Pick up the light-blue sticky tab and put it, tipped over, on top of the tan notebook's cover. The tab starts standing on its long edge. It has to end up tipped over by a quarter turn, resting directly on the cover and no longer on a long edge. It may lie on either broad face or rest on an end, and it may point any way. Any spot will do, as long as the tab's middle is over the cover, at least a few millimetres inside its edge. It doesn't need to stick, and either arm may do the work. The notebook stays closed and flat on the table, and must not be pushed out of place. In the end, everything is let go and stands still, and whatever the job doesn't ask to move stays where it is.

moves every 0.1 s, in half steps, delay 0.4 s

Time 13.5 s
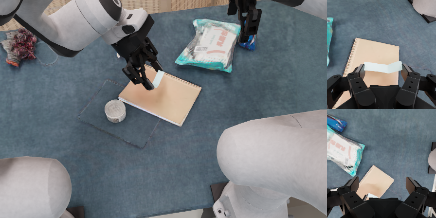C559 R543643392501600499516499401085e562558276 L496694394555578470465488407065e436561333

L508548524509502495490
L507542521507502497490
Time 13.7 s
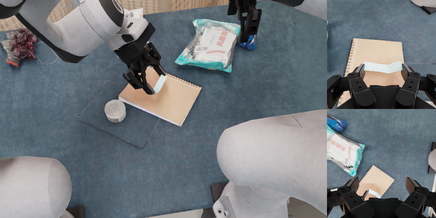C559 R543643392501600499516499401085e562558276 L497700394556577469458494410065e435564338

L505538519506502499490
L505532519506502499490
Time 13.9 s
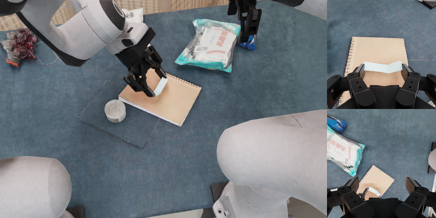C559 R543643392501600499516499401085e562558276 L498704395557576468455496411065e435567342

L503528519506502499490
L503524517506502499490
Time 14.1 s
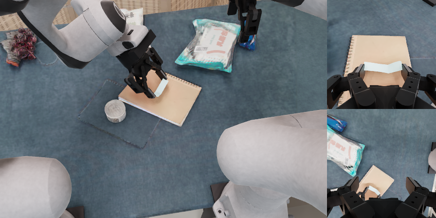C559 R543643392501600499516499401085e562558276 L498706395557576469455497411065e435568343

L503522517506502499490
L503522517506502499490
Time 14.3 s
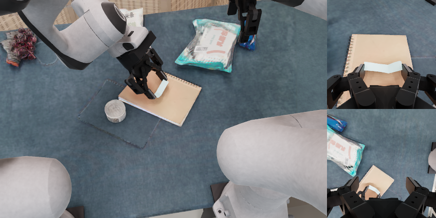C559 R543643392501600499516499401085e562558276 L498707396557576469455497411065e435569344

L503522517506502499490
L502520512
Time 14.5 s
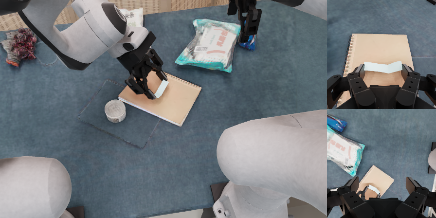C559 R543643392501600499516499401085e562558276 L498707396557576469455497411065e435569345

L503516509
L501510504
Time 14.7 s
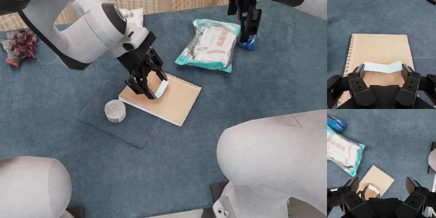C559 R543643392501600499516499401085e562558276 L498708396557576469455498411065e435569345

L502502502
hold
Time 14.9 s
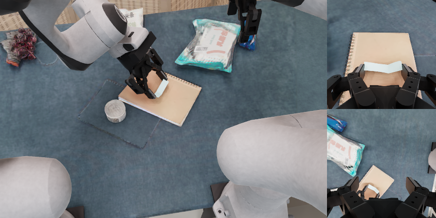C559 R543643392501600499516499401085e562558276 L499709397557576470454499411065e435570346

L500496500
L498496498
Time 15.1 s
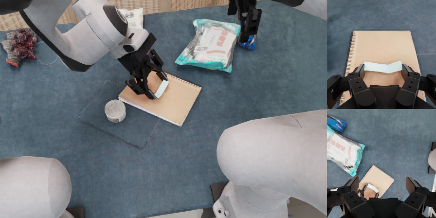C559 R543643392501600499516499401085e562558276 L499710398558576470454500411065e434571347

L498496498
L498498498
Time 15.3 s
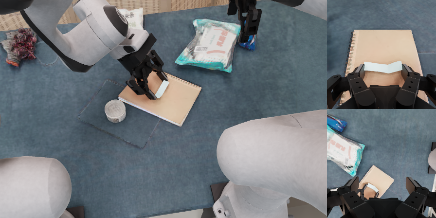C559 R543643392501600499516499401085e562558276 L499711398558576470454500411065e434572347

L498498498
L498498498
L498498498
L498498498
L498496498500500502520
L498496498500500502520
L498496498500500502520
L496496497500498502513
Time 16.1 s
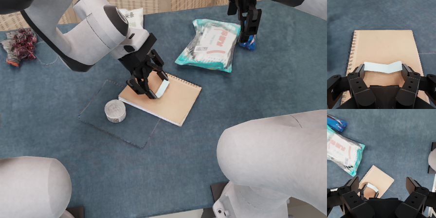C559 R543643392501600499516499401085e562558276 L499711398558576470454500411065e434572348

L494482497
L492468499
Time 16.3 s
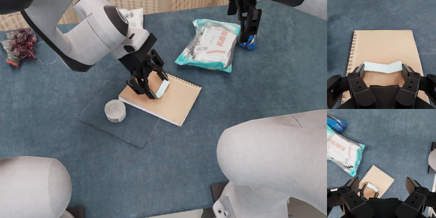C559 R543643392501600499516499401085e562558276 L499711398558576470454500411069e434572347

L481434503
L468404507
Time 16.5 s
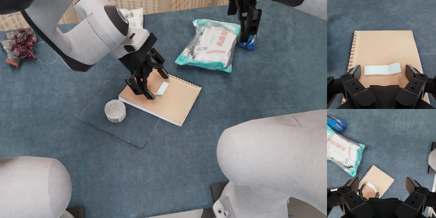C559 R543643392501600499516499401085e562558276 L499710398558576470454501411083e435571347

L460394508
L450394506
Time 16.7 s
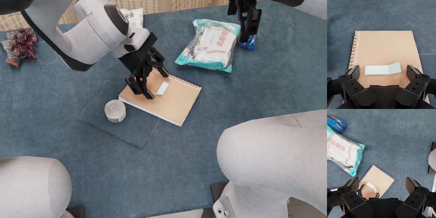C559 R543643392501600499516499401085e562558276 L499710398558576471454501411085e435571347

L456420499
L463444492494504501500
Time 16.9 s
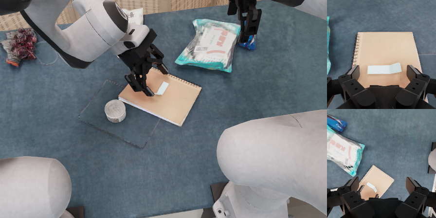C559 R543643392501600499516499401085e562558276 L499706400557577472455501411085e435569344

L476472486494504501500
L484490485494504501500
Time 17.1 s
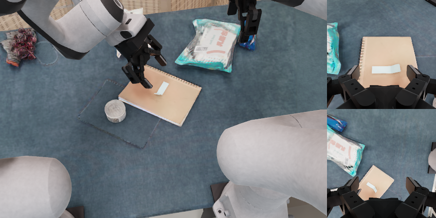C559 R543643392501600499516499401085e562558276 L497698402558577473456502410085e435565340

L488500484494504501500
L488502486494504501500
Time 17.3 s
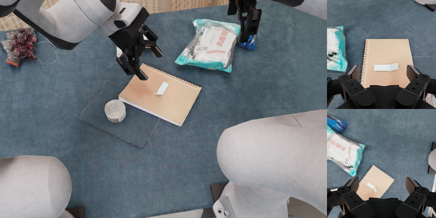C559 R543643392501600499516499401085e562558276 L494691403558577474456503410085e434562336

L490500486494504501500
L491500493
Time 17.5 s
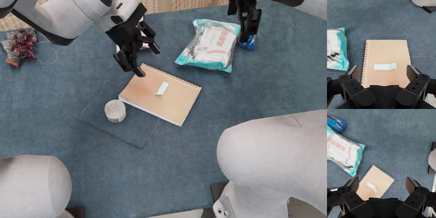C559 R543643392501600499516499401085e562558276 L493689403558577474456503410085e434561334

L492498497
hold
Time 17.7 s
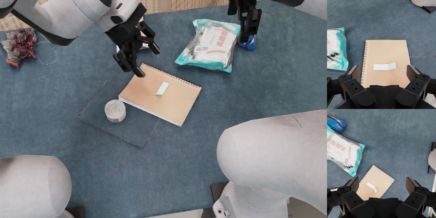C559 R543643392501600499516499401085e562558276 L493689403558577473455502410085e434561334

hold
L504498503
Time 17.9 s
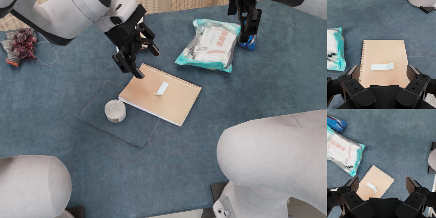C559 R543643392501600499516499401085e562558276 L492689402557577471455501411085e434561334

L504498503
L504498503
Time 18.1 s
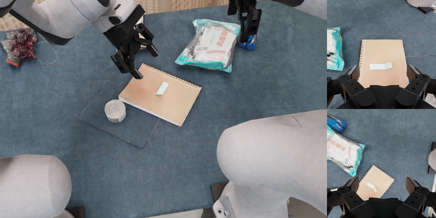C559 R543643392501600499516499401085e562558276 L492689401557577470454500411085e433561334

L504498503
L504498503
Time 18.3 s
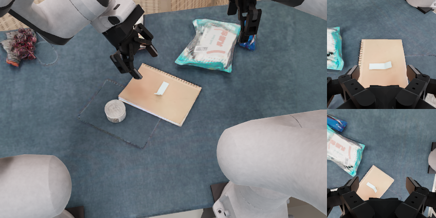C559 R543643392501600499516499401085e562558276 L491689401557576470454500411085e433561334

L504500503
hold
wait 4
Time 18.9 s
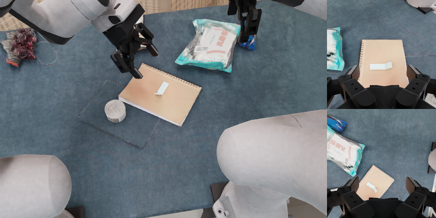C559 R543643392501600499516499401085e562558276 L492689401557576470454500411085e433561334

hold
hold
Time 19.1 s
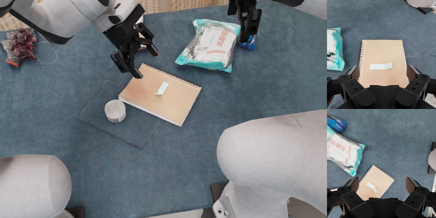C559 R543643392501600499516499401085e562558276 L492689401557576470454500411085e433561334

hold
hold
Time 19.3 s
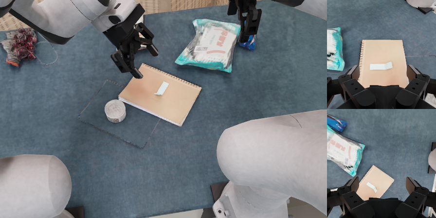C559 R543643392501600499516499401085e562558276 L492689401557576470454500411085e433561334

hold
hold
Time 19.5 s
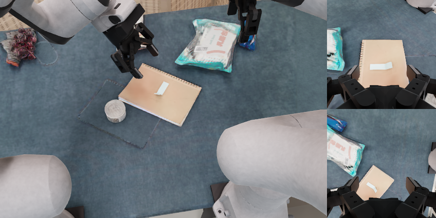C559 R543643392501600499516499401085e562558276 L492689401557576470454500411085e433561334

hold
hold
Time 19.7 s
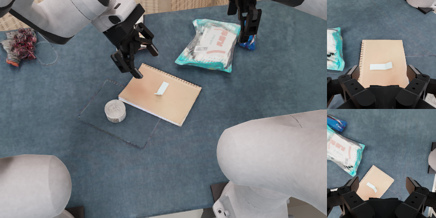C559 R543643392501600499516499401085e562558276 L492689401557576470454500411085e433561334

hold
hold
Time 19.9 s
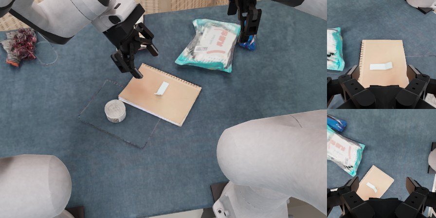C559 R543643392501600499516499401085e562558276 L492689401557576470454500411085e433561334

done
